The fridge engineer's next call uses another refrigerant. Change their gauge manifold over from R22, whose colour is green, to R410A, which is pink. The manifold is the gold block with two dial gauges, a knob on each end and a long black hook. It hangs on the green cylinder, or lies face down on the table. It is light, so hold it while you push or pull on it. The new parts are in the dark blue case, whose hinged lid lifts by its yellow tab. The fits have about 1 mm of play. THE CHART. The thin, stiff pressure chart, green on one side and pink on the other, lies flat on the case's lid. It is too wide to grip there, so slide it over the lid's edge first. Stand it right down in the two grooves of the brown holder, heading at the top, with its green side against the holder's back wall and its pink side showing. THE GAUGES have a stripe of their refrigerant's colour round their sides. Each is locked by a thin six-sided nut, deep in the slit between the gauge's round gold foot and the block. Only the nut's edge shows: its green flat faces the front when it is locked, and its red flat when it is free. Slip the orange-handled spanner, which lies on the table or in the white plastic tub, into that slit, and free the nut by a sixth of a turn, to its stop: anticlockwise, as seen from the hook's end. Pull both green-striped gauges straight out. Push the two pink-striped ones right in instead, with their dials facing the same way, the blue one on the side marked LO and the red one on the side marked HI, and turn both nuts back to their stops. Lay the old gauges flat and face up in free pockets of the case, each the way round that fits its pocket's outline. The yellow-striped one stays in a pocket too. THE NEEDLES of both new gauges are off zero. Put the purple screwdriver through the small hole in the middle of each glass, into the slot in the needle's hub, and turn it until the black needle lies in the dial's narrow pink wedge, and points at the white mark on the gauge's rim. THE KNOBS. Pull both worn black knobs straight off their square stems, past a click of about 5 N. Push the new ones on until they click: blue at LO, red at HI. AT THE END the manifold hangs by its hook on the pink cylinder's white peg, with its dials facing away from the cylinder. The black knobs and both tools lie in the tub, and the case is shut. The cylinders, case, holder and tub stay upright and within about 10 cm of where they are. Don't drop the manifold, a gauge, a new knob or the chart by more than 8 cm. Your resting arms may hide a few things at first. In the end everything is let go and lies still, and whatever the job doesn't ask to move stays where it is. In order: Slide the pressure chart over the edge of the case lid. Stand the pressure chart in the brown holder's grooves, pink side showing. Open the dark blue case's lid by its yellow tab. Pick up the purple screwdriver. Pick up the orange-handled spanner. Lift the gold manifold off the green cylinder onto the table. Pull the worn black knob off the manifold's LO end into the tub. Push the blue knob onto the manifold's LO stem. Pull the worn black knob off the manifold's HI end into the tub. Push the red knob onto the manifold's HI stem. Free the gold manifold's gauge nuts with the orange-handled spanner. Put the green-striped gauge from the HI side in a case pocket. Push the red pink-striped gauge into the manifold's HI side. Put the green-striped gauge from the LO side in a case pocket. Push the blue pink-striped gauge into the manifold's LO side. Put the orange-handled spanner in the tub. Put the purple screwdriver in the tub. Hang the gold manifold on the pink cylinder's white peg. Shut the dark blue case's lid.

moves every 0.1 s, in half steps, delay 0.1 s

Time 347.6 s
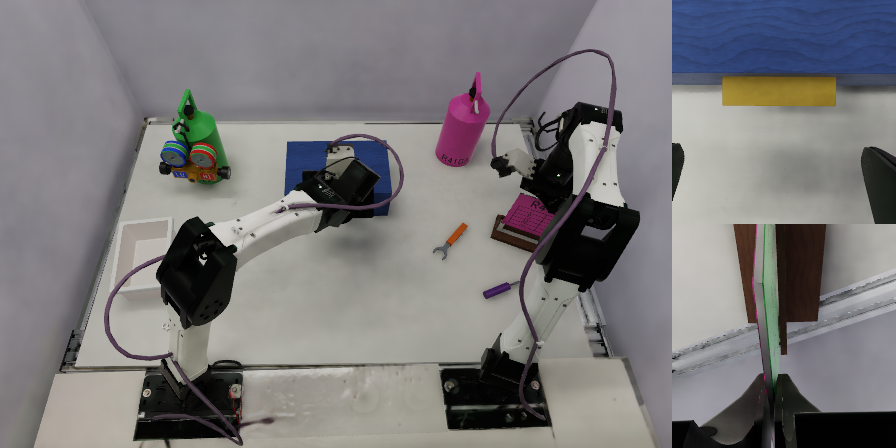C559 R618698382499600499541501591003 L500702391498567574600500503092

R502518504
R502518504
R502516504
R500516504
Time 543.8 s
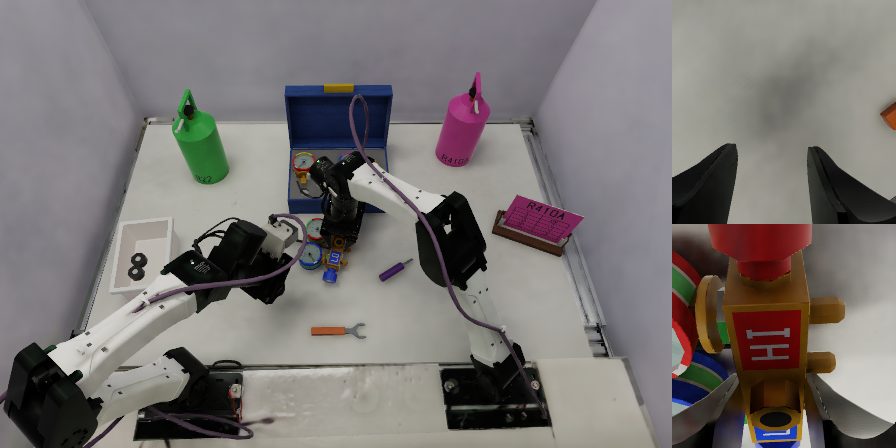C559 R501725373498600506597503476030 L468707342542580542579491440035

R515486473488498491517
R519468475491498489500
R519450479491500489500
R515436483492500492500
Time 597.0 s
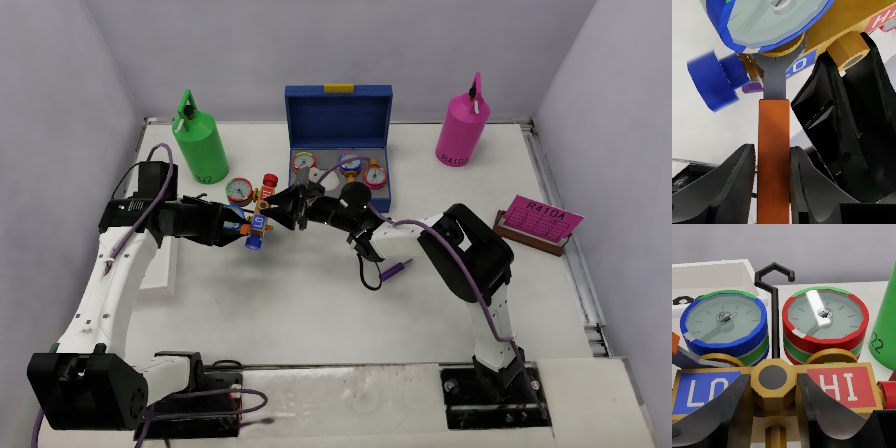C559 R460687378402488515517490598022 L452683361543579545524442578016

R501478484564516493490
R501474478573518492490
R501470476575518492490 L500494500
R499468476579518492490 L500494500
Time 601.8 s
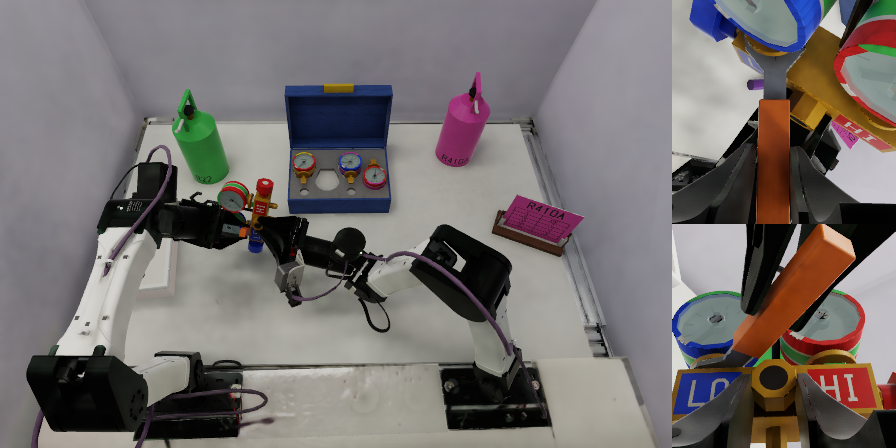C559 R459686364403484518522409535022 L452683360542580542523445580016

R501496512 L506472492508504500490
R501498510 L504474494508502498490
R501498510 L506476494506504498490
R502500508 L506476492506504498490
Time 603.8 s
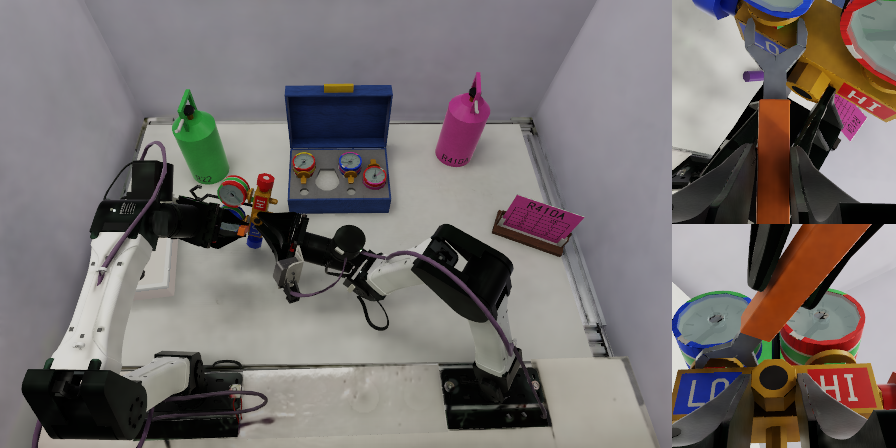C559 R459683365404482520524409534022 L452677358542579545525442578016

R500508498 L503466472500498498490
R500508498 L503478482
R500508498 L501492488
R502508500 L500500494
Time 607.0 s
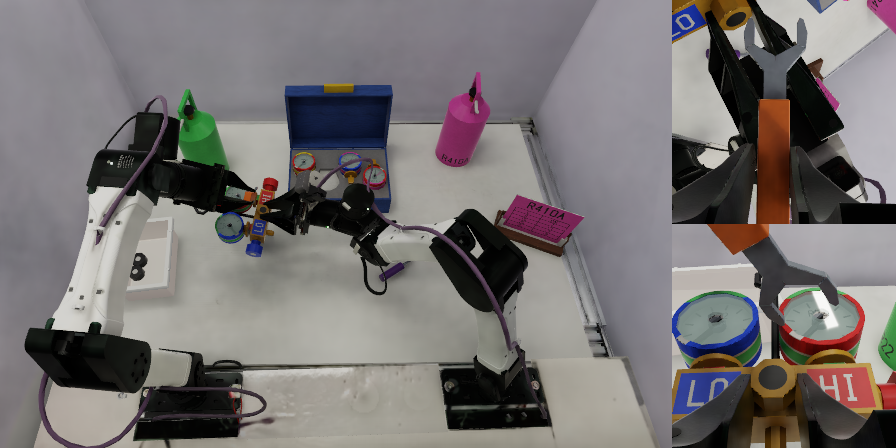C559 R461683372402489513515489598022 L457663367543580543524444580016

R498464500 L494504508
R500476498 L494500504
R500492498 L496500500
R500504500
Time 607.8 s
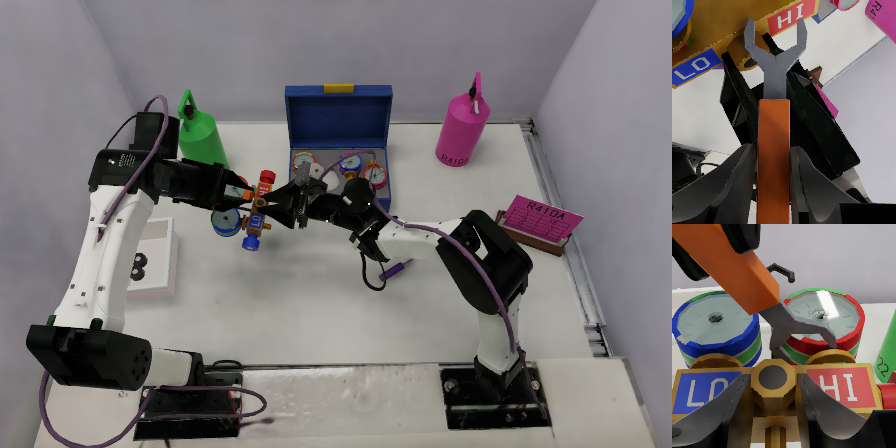C559 R461677373402486513515488598022 L456664368542580544524444579016

R500506500
R500506500
R500506502
R500506500
R500506502
R500506500 L498506506502500500490
R500506502 L495510514
R500506500 L493510516504498500490
R500506500 L495510518
R500506500 L497510518
R500506500 L499508516
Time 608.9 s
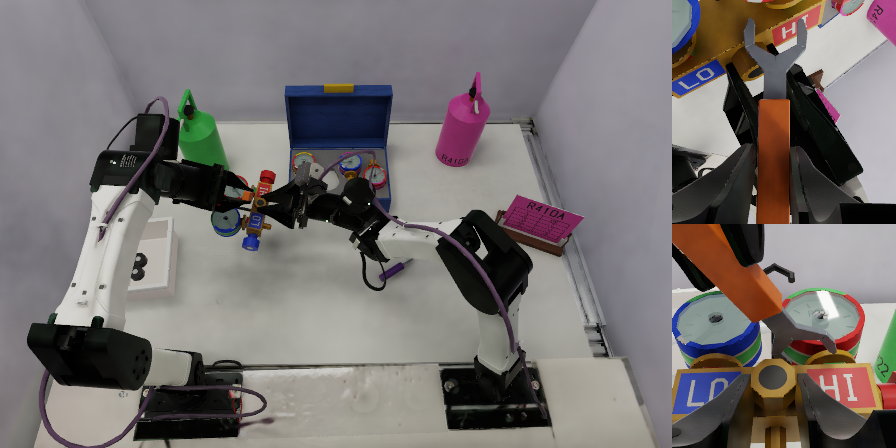C559 R461677373402486513515488598022 L455665369541580544524444579016

R500504500 L501506514504498500490
R500504500 L505504512
R500506500 L507504512
R502506502 L505508512
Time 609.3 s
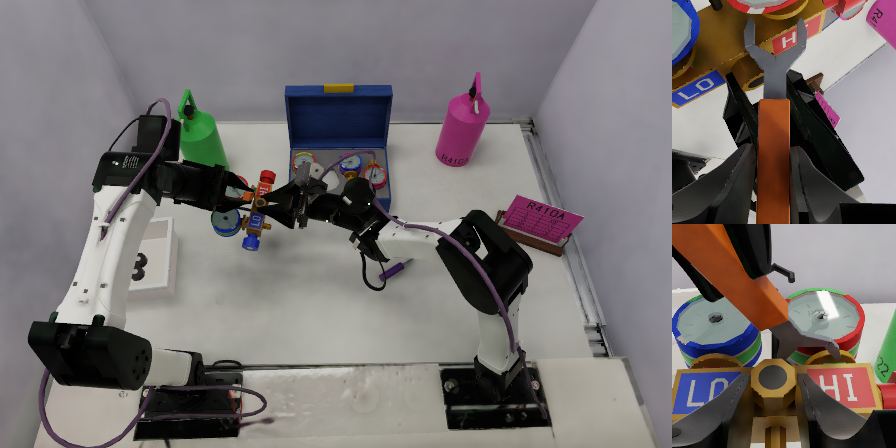C559 R461677373402486513515488598022 L455667369541580544524444579016

R500504500 L505510514
R500504500 L505510512
R500504500 L505504512
R502504502 L505502510
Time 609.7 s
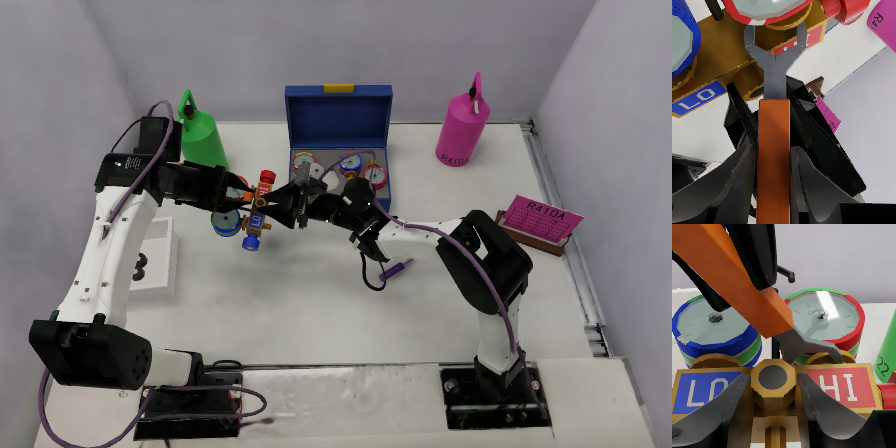C559 R461677373402486513515488598022 L455668370540580545524444579016

L506502508
R500504500 L506502508
R500504500 L506502506
L504500506
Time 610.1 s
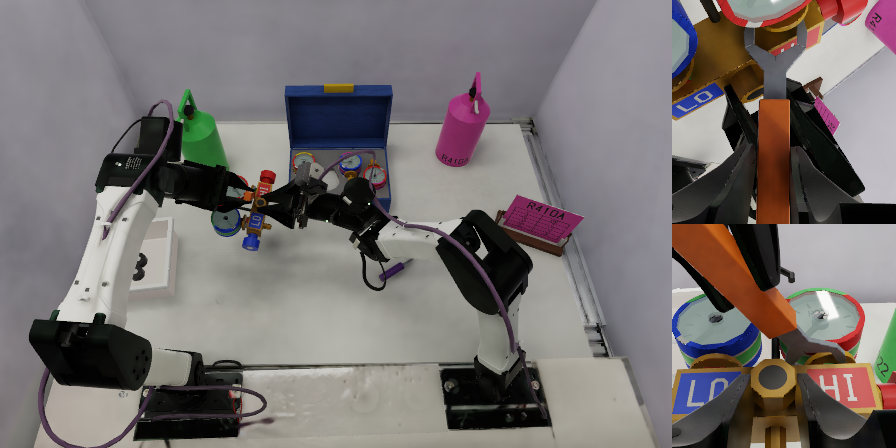C559 R461677373402486513515489598022 L455668371540580545524443579016

R500504498 L504500506
L502500504
hold
hold
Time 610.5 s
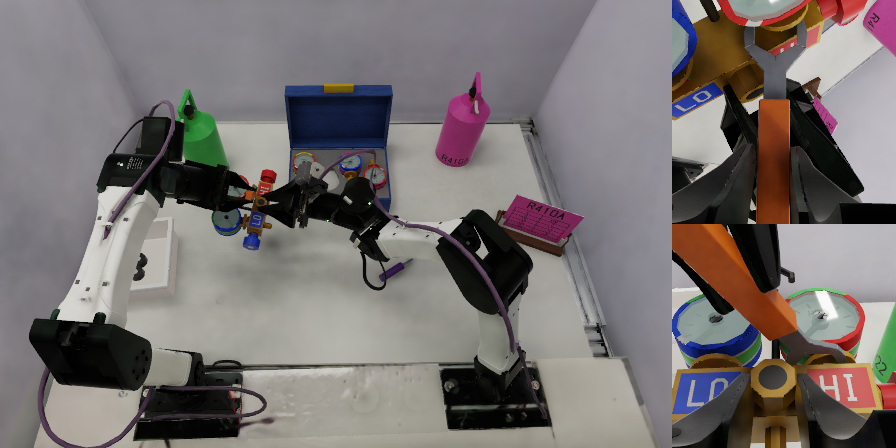C559 R461677373402486513515489598022 L456668371540579545524443579016

hold
hold
hold
L500504506
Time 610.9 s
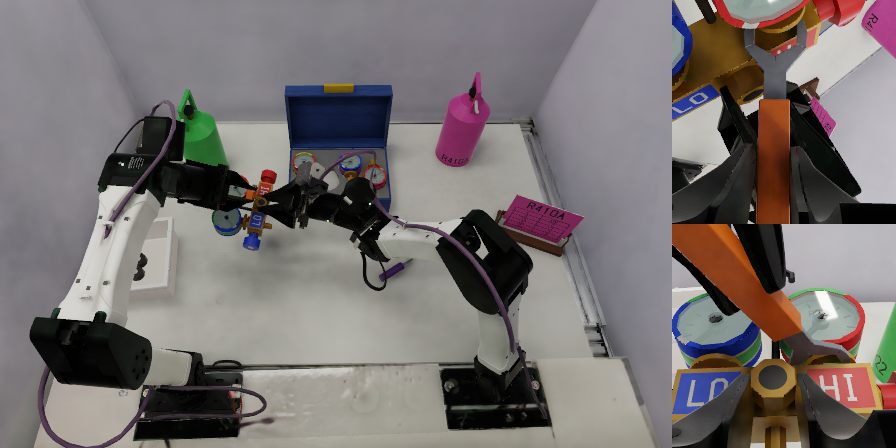C559 R461677373402486513515488598022 L456668371541579545523443579016

L501508512
L503508512
L501510512
L499510512
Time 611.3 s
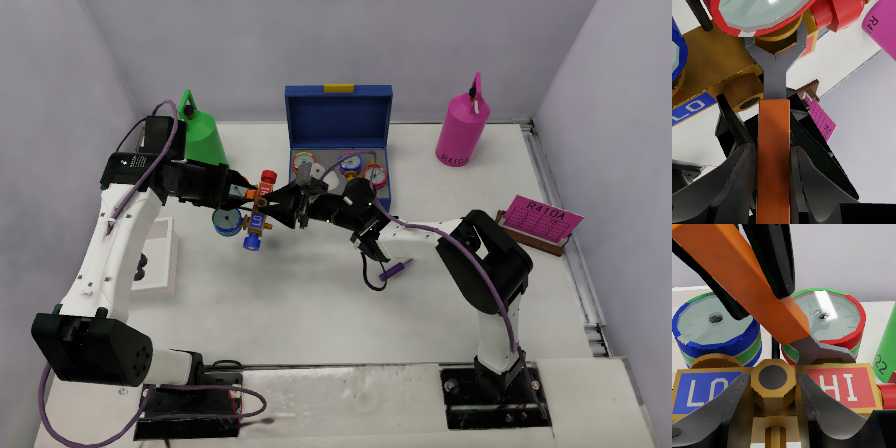C559 R461677373402486513515488598022 L456669373540580545523443579016

L499510510
L499512510
L498512508
L498508506
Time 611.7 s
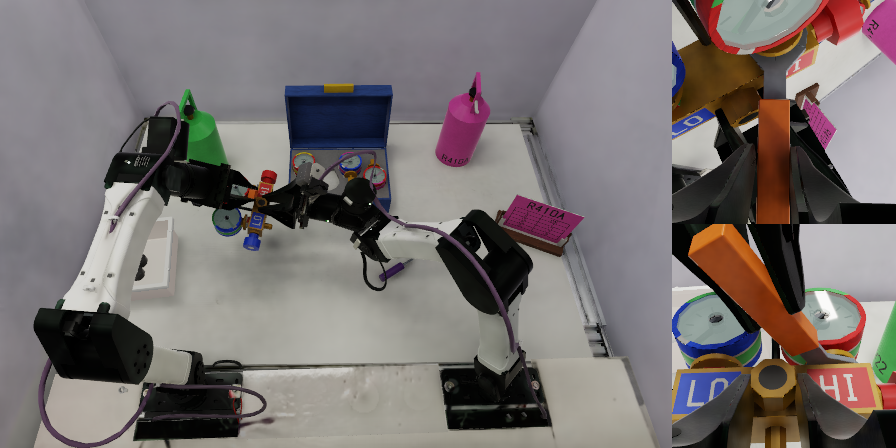C559 R461678373402486514515489598022 L456671374540580545523443579016

L498504504
hold
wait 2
R498500500524506497490
R496502500548512497490
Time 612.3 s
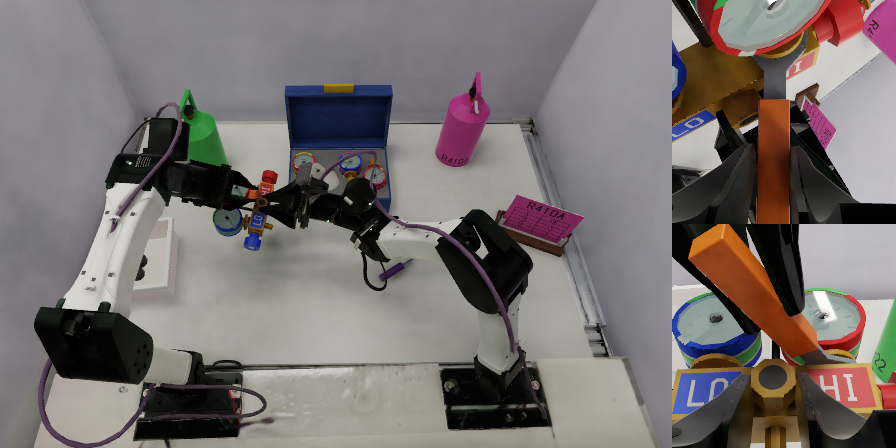C559 R462678373402486514516488598022 L456672374541579545523443579016

R494508496562516495490
R492510492568518494490 L498502498
R492510492572520496490 L498502496
R492510494574520494490
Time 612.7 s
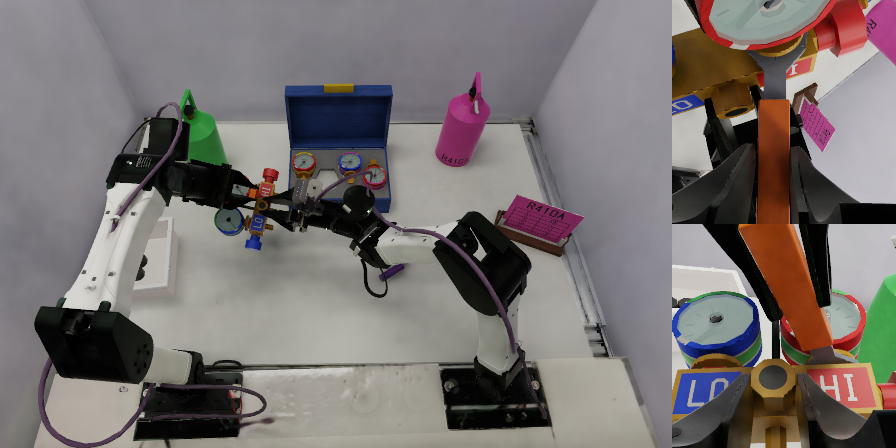C559 R461680373402487516519466592022 L457672375541579546523442578016

R492510496576518494490
R492510498578518494490
R492510500578518494490
R494510500580518494490
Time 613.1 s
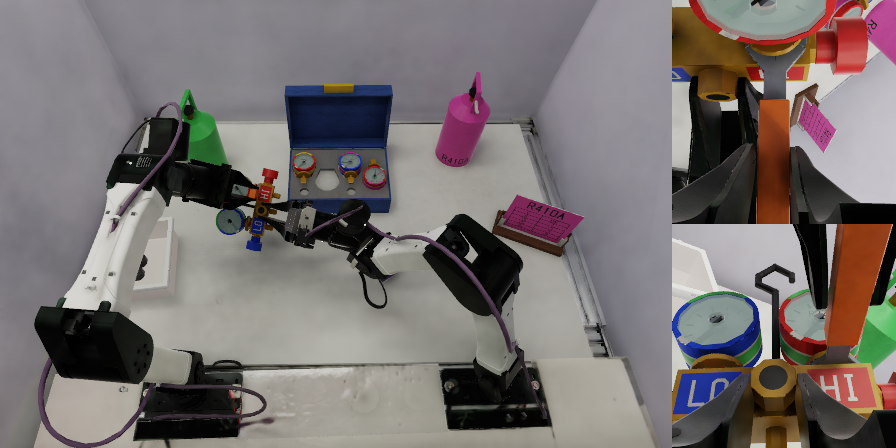C559 R460684372403486518523439576022 L456672375541579546524442578016

R496508500578520494490
R496508502578520494490
R496510504576518494490
R496512506574518494490
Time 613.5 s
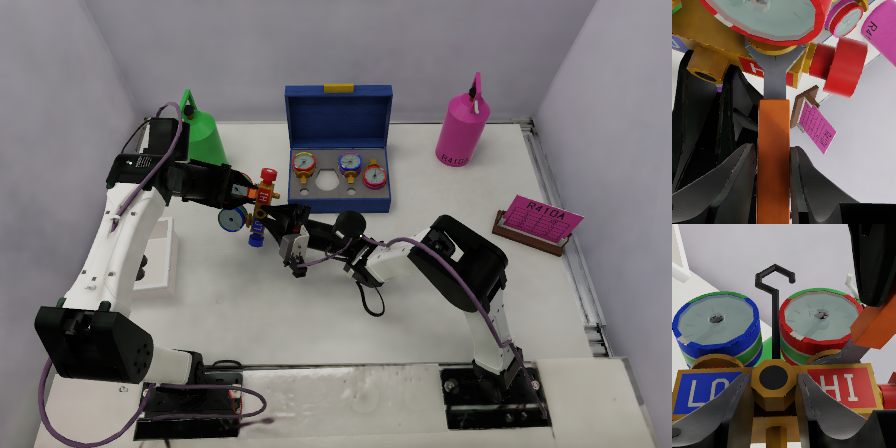C559 R459688372403485519523417551022 L456672375540579546524442578016

R498508504560514495490
R498506502544510496490
R498500502530508498490
R498498502522506499490
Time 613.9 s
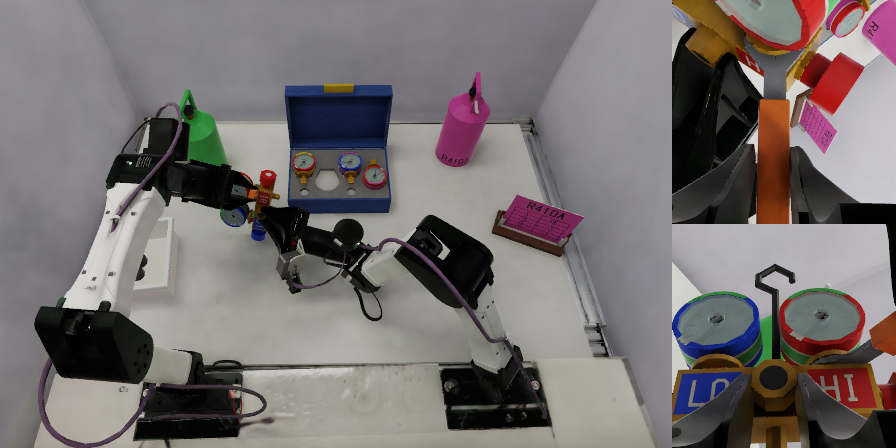C559 R459691373403483519522407529022 L456672375540579546524443579016

R496498500516504499490
R496496500512504501490
R496494500510504501490
R496494500510502501490
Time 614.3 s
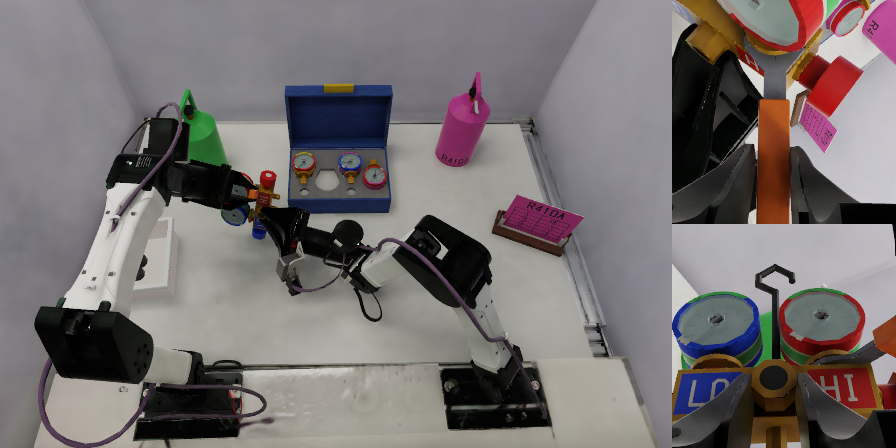C559 R459691373403483520522406526022 L456672374541579546524443579016

R496494500510502501490
R496494500508502500490
R496494500508502500490
R496494500506502500490
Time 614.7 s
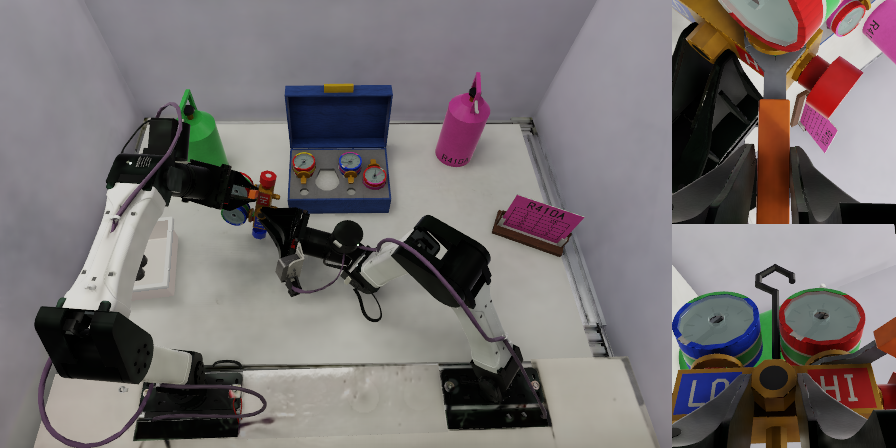C559 R459692373404483520522405524022 L456672374541579545524443578016

R498494500
R498494500
R498492500
R498492500
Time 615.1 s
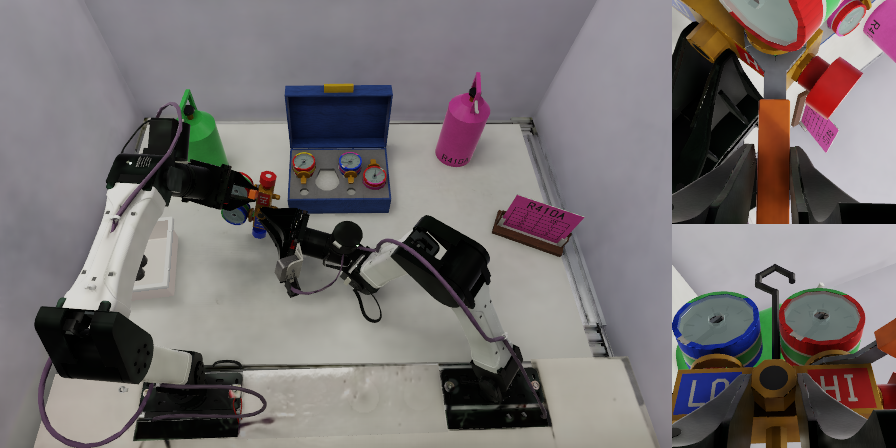C559 R459692373404483521522405523022 L456672374541579545524443578016

R498494500
R498494496484496503490
R500496492466492504490 L500500500
R500494492468492504490 L500502500
R502490494474494505490 L500502500
R504490498478496503490 L502498500504500502490
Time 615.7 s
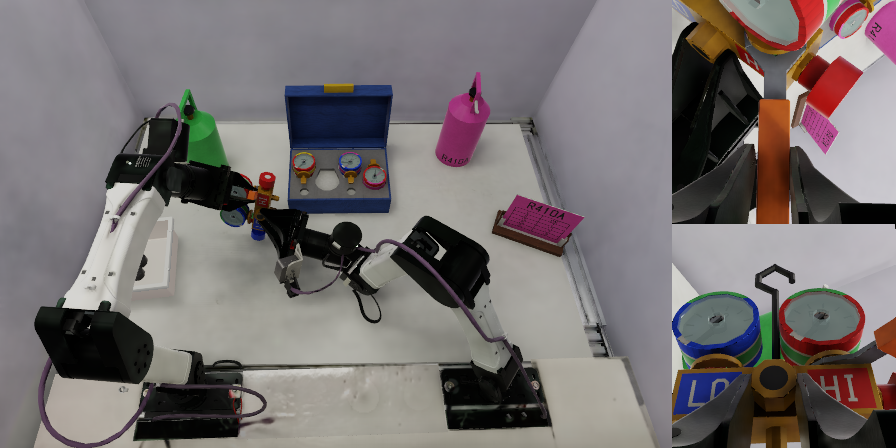C559 R458692373404483520522406526022 L456672374540580545523444579016

R506488498480496503490 L504496498504498504490
R506488498480496503490 L508492494504500504490
R506488498482496503490 L509488490504502502490
R506488500482498503490 L505484490504506498490
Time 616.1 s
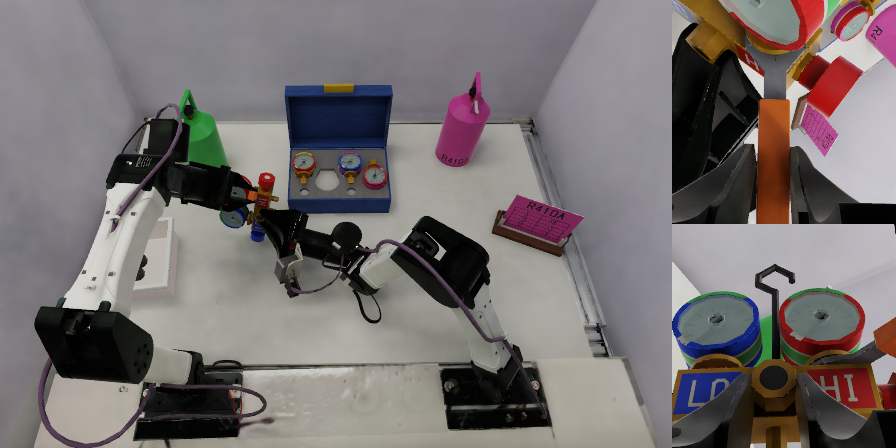C559 R458692372403483520522406527022 L456673374539581545523445580016

R506488500482498501490 L503480488502508494490
R506488500484498501490 L501478488502508494490
R508490502486498501490 L503476486502506496490
R508492502490500503490 L507476486506506500490
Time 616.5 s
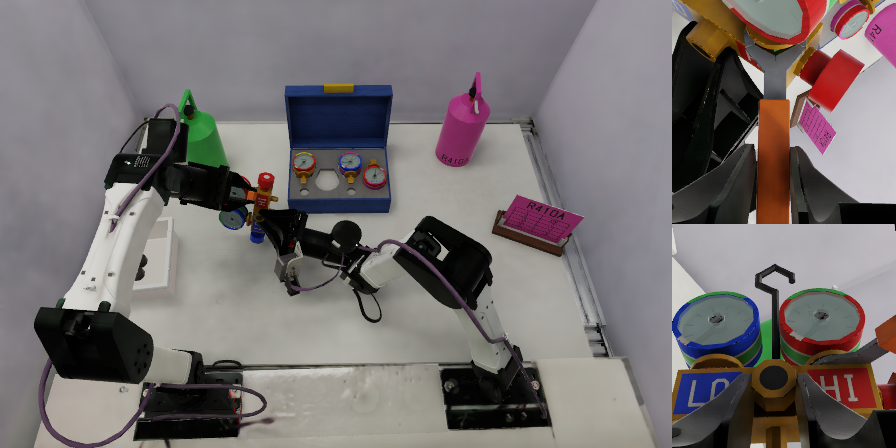C559 R458691372403484519521408532022 L455672373540580544522445581016

R506498502 L511478487508506502490
R504500498 L509480486506504502490
R504502500 L507482490506504502490
R504500500 L506484492506504502490
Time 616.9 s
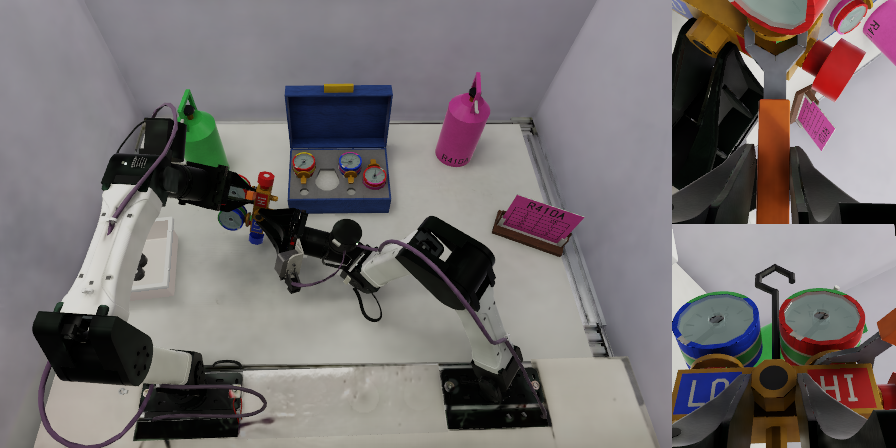C559 R458691372403484519522409536022 L455671372540580544522445580016

R504500502 L506486494506504502490
R504498502 L506486496506504502490
R502496502 L504484498508504502490
R502496500 L504486498508504502490
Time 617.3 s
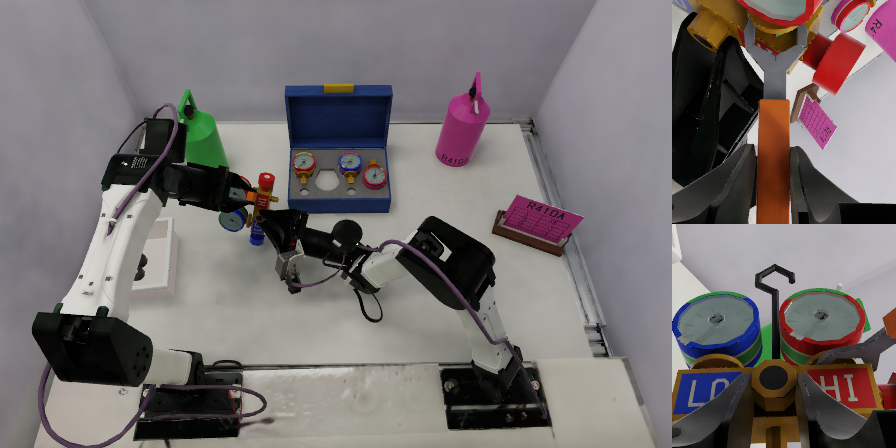C559 R458691372403484519522409536022 L456671372541580544522445581016

R500494500 L502488500508502502490
R500496498 L502492504506502502490
L500494506
L500498508
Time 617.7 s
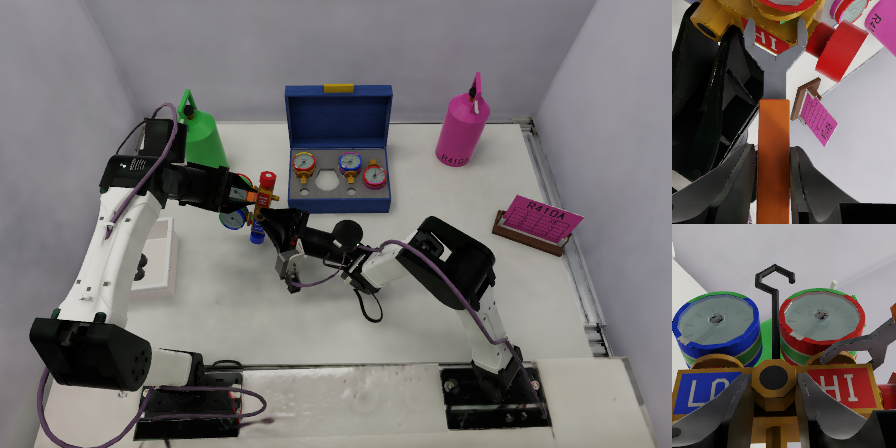C559 R459691372404483521523410536022 L456669371541580545523444579016

L498502506
L498506506
L498506506
L498504506
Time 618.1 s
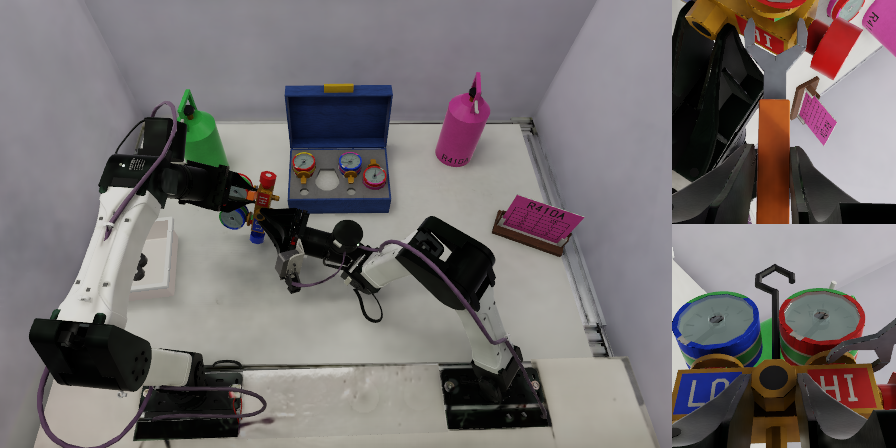C559 R459691372404483521523410536022 L457668371541579545523443579016

L498504506
L500504506
L500504506
L500502504
